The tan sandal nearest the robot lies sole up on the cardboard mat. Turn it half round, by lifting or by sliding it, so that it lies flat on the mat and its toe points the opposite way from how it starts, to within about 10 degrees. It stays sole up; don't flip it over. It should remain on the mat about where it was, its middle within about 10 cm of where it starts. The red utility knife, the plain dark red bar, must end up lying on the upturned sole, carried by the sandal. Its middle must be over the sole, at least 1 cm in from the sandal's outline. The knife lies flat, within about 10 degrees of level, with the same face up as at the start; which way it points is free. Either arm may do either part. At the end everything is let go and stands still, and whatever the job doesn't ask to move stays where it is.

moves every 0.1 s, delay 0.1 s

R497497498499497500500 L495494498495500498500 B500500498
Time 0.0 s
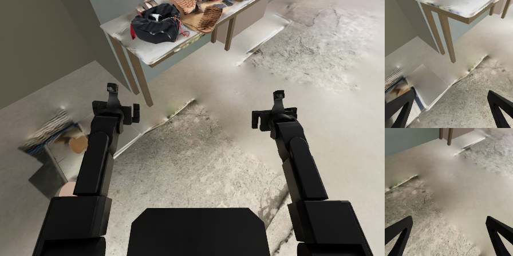C560 R573635346508558581599485501099e580607230 L434628350487552584598518504099e431606232

R495495497498495501500 L490492495489501497500
R492489495497491501500 L478476497490501497500
R491484493496489500500 L468465498490500498500
R492482493497489499500 L468464499491499499500
R487481492498488500500 L472466498492500498500
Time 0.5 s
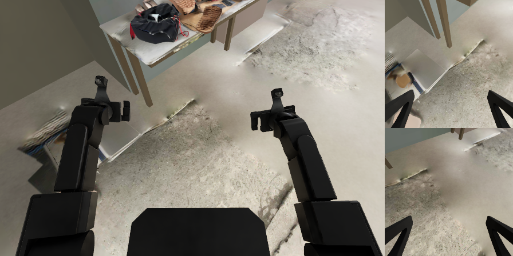C560 R568633344496564577598489514099e584606230 L428624345492570571599511500099e425603234

R484480489497488500500 L473468496490501497500
R484478489496488499500 L468468495490500499500
R482477488497488499500 L467465497491500499500
R482476489497487499500 L470467495489500498500
R482476489497487499500 L469468495490500499500
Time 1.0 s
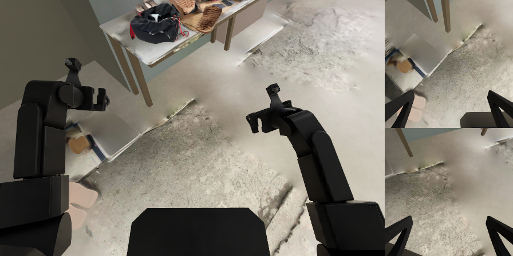C560 R560626337480571567593492536099e589603231 L416611341499584554600503496099e413596240

R480471490497485498500 L467467495491500498500e460470512
R475465489496483498500 L464467493490499499500e436448505
R475463490497483497500 L469478494493500504500
R475465490498483497500 L479488497497501506500
R483475493499488498500 Le486485499
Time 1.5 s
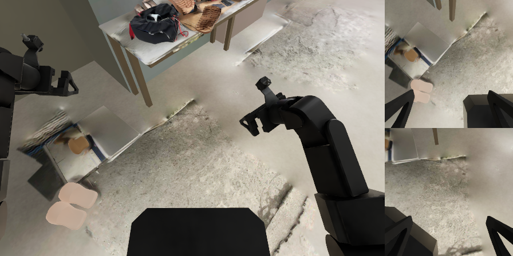C560 R548615329465579550580497560099e595600236 L402596338500590543600501496099e393581243

R483476494499489497500 L503503500e483482499
R482477489496487497500e521482525 L494501497497501503500
R482475493499488498500e525479527 L495498499
R491479495500489494500 Le487483499
R487485493498490497500 Le483479499
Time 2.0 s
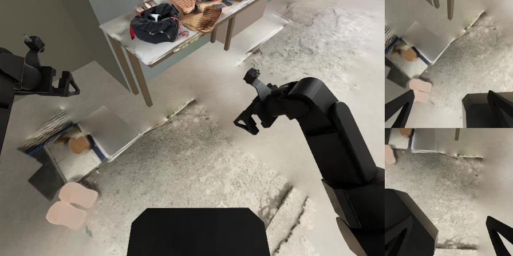C560 R540605324460584537566499575099e601595247 L403597338504591542600498496099e389576243

R486485494499490498500e517480523 L493498498499500504500
R489486496500492499500e521476522 L497496500
R498489497501494496500 L501498500e489483502
R496492497500495498500 Le486478502
R492493496499494499500e514480517 L494497498498501504500
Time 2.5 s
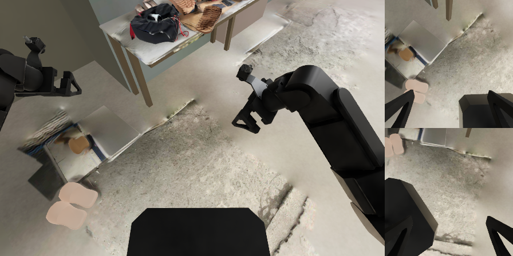C560 R536601321459587528556500583099e607587255 L403598338504591542600498497099e384570242

R493490498499494498500e517475521 L498495501
R501490499500493495500 L501498501
R497492498500495498500 Le490482502
R496496498500497499500e512481512 Le488479502
R496496499e515477513 L494496499499501504500
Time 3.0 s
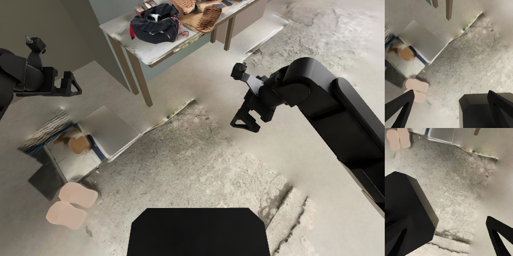C560 R532599320458588522549502587099e611581261 L403598338503591541600498497099e381565243

R504496501502498497500 L497495501
R501497499
R499498498
R499497499
R499497499
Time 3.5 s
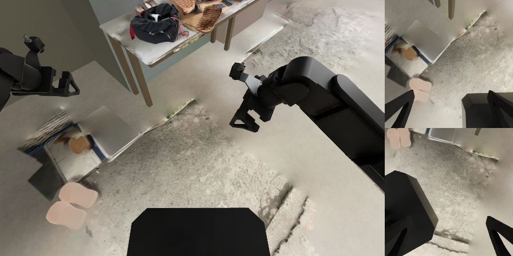C560 R533598320459589522548500588099e614576264 L402597338502591542600500496099e379562243

R499497499
R499497499 L499498500
R499497499
R500497500
R501498500
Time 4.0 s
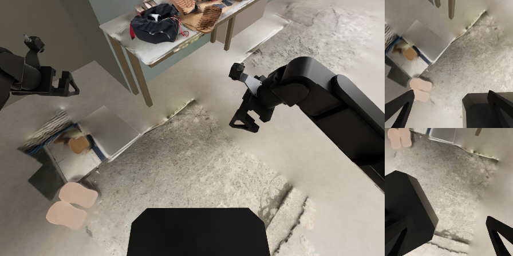C560 R532598320459589522547500588099e614576264 L402597338502591541600500496099e379562243

R501498501
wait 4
B505498501
B509496502
B514494503
B518493503
B519492503
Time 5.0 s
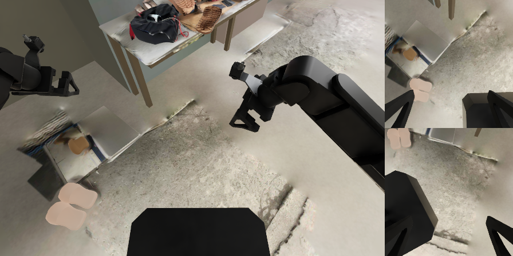C560 R532598320459588522547500588099e614576265 L402597338501591541600500496099e379562243

B520492503
B519492504
B519492504
B519492503
B519492503
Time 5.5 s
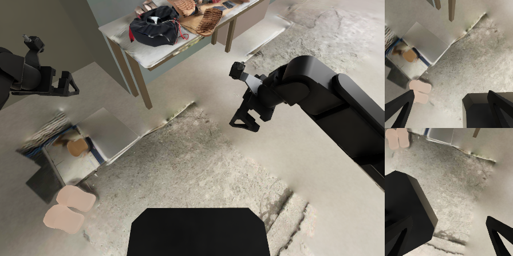C560 R532598320459588522547500588099e614576264 L402597338501591541600500496099e379562243

B519492503
B520492503
B520492504
B520492504
B519492503
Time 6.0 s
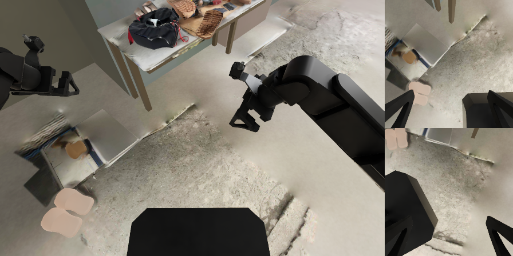C560 R532598320459588522547500588099e614576264 L402597338501591541600500496099e379562243

B519492503
B519492503
B519492503
B519492503
B519492504
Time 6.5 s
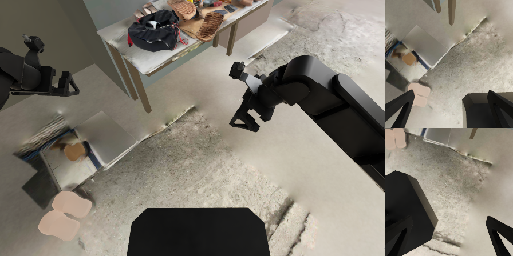C560 R532598320459588522547500588099e614576264 L402597338501591541600500496099e379562243

B519492503
B519492504
B520492504
B520492503
B520492503
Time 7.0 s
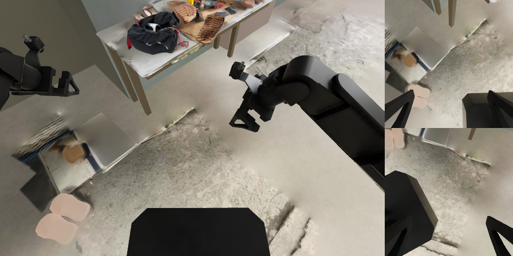C560 R532598320459588522547500588099e614576264 L402597338501591541600500496099e379562243

B519492503
B519492503
B519492504
B519492504
B519492503
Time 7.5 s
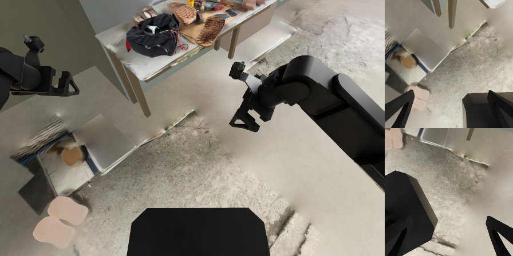C560 R532598320459588522547500588099e614576264 L402597338501591541600500496099e379562243

B519492503
B519492503
B519492503
B520492503
B520492504
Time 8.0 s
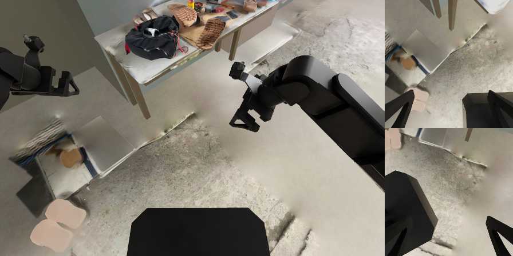C560 R532598320459588522547500588099e614576265 L402597338501591541600500496099e379562243

B520492504
B519492503
B519492503
B519492503
B519492503
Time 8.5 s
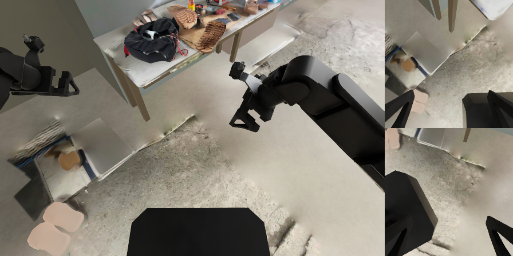C560 R532598320459588522547500588099e614576265 L402597338501591541600500496099e379562243

B519492503
B519492504
B519492504
B519492503
B519492503
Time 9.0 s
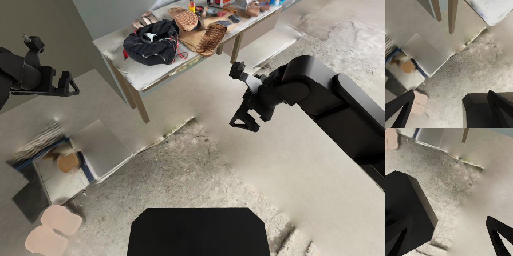C560 R532598320459588522547500588099e614576264 L402597338501591541600500496099e379562243

B520492503
B520492503
B520492504
B519492504
B519492503
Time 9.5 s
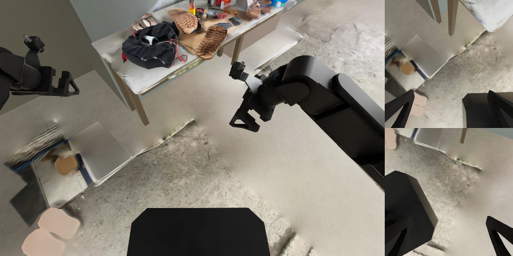C560 R532598320459588522547500588099e614576264 L402597338501591541600500496099e379562243

B519492503
B519492503
B519492503
B519492504
B519492503
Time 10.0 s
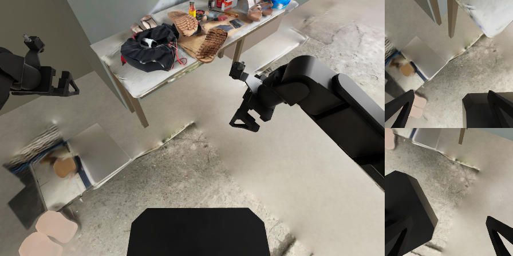C560 R532598320459588522547500588099e614576265 L402597338501591541600500496099e379562243

B519492503
B519492503
B519492504
B519492504
B520492504
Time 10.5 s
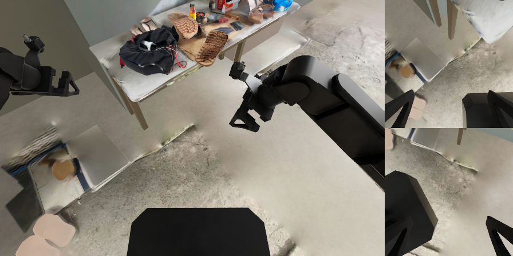C560 R532598320459588522547500588099e614576264 L402597338501591541600500496099e379562243

B520492503
B520492503
B519492503
B519492503
B519492503
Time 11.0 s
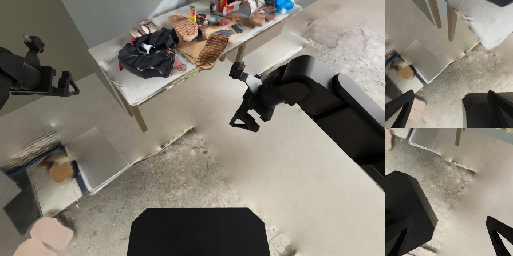C560 R532598320459588522547500588099e614576265 L402597338501591541600500496099e379562243

B519492503
B519492503
B519492504
B519492504
B519492503
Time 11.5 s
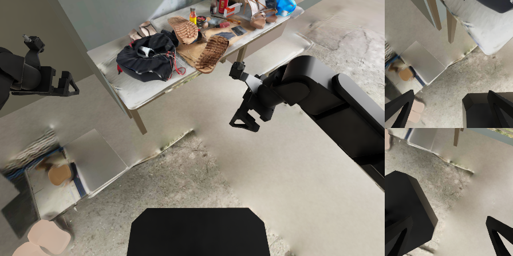C560 R532598320459588522547500588099e614576264 L402597338501591541600500496099e379562243

B519492503
B519492503
B519491504
B519491504
B520492503
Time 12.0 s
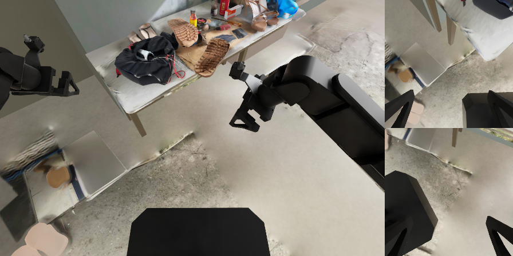C560 R532598320459588522547500588099e614576264 L402597338501591541600500496099e379562243

B520492503
B520492503
B519492503
B519492504
B519492504
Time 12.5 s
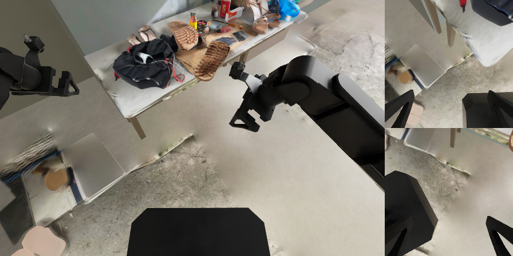C560 R532598320459588522547500588099e614576265 L402597338501591541600500496099e379562243

B519492503
B519492503
B519492503
B519492503
B519492503
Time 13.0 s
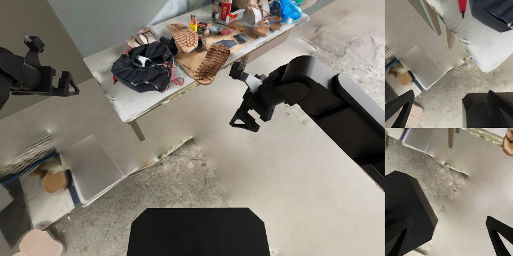C560 R532598320459588522547500588099e614576265 L402597338501591541600500496099e379562243

B519492504
B519492504
B519492503
B520492503
B520491503
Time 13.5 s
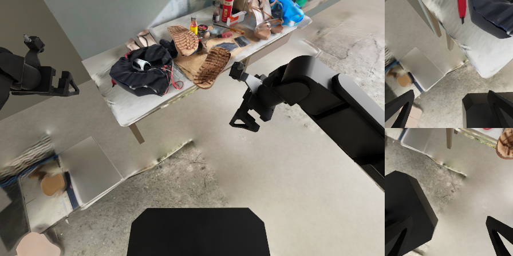C560 R532598320459588522547500588099e614576265 L402597338501591541600500496099e379562243

B520491503
B519491503
B519492504
B519492504
B519492503
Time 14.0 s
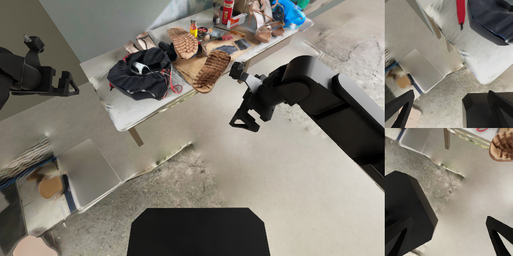C560 R532598320459588522547500588099e614576264 L402597338501591541600500496099e379562243

B519492503
B519492503
B519492503
B519492504
B519492504
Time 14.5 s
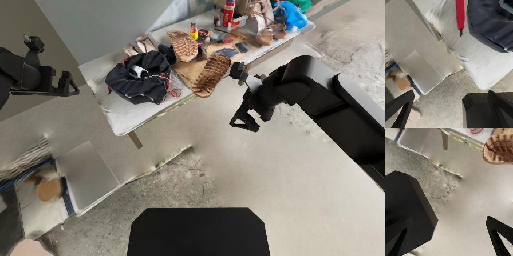C560 R532598320459588522547500588099e614576265 L402597338501591541600500496099e379562243

B519492503
B519492503
B519492503
B519492503
B519492504
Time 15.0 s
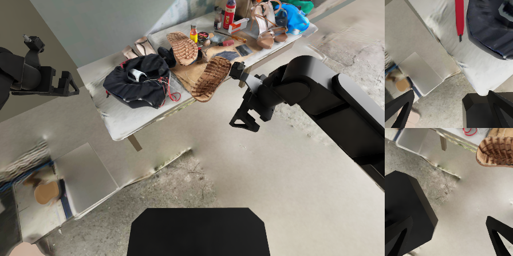C560 R532598320459588522547500588099e614576264 L402597338501591541600500496099e379562243

B519492504
B519492503
B519492503
B519492503
B520492503
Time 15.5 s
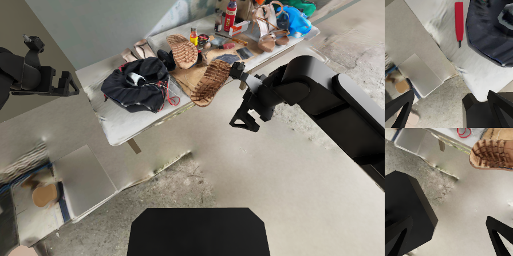C560 R532598320459588522547500588099e614576265 L402597338501591541600500496099e379562243

B520492504
B520492504
B519491503
B519491503
B519491503
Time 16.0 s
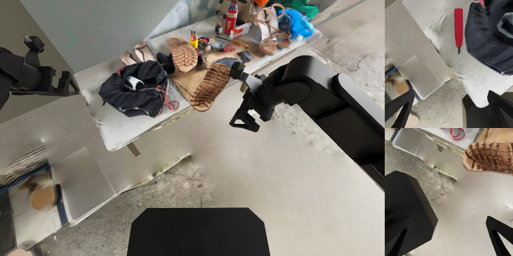C560 R532598320459588522547500588099e614576265 L402597338501591541600500496099e379562243

B519492504
B519492503
B519492503
B519492504
B519492504
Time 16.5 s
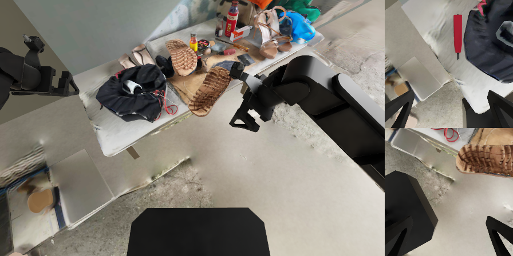C560 R532598320459588522547500588099e614576265 L402597338501591541600500496099e379562243

B519492503
B519492503
B519492503
B519492503
B519492504
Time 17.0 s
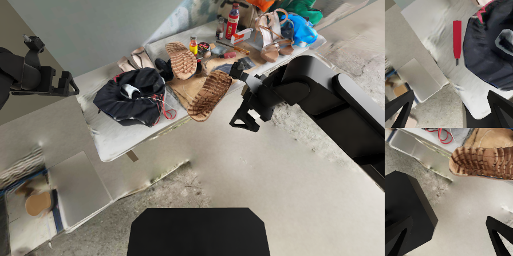C560 R532598320459588522547500588099e614576265 L402597338501591541600500496099e379562243

B519492504
B519492503
B519492503
B519492503
B519491503
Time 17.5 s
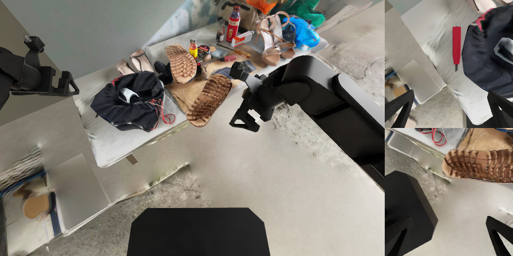C560 R532598320459588522547500588099e614576265 L402597338501591541600500496099e379562243

B519491503
B519491503
B520492504
B520492504
B520492504
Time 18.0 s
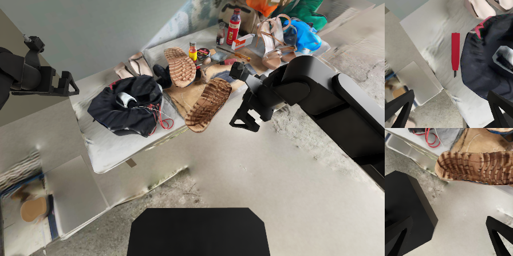C560 R532598320459588522547500588099e614576264 L402597338501591541600500496099e379562243

B519492503
B519492503
B519492503
B519492503
B519492503
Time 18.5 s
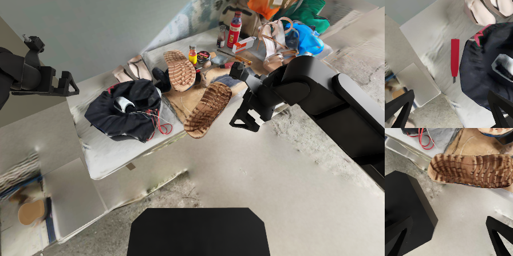C560 R532598320459588522547500588099e614576265 L402597338501591541600500496099e379562243

B519492503
B519492504
B519492504
B519492503
B519491503
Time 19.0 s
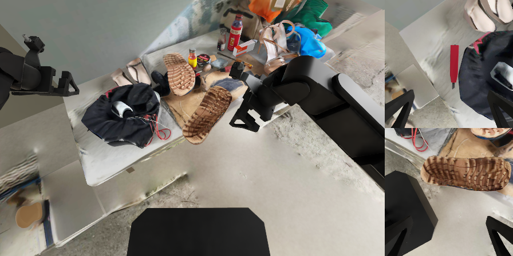C560 R532598320459588522547500588099e614576264 L402597338501591541600500496099e379562243

B519491503
B519491503
B519492503
B519492504
B519492504
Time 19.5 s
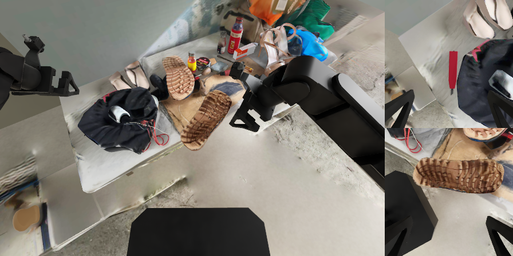C560 R532598320459588522547500588099e614576265 L402597338501591541600500496099e379562243

B519492503
B519492503
B519492503
B514494502
B510495502
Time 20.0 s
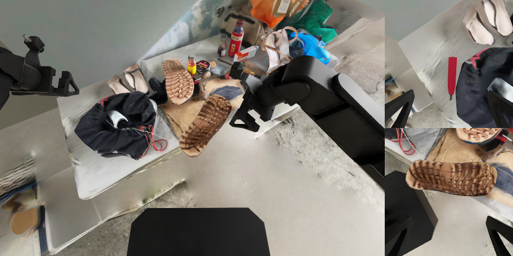C560 R532598320459588522547500588099e614576264 L402597338501591541600500496099e379562243

B505497501
hold
hold
hold
R498500499499498500500 L499500505495502498500
R497500498499496499500 L499500509490503496500
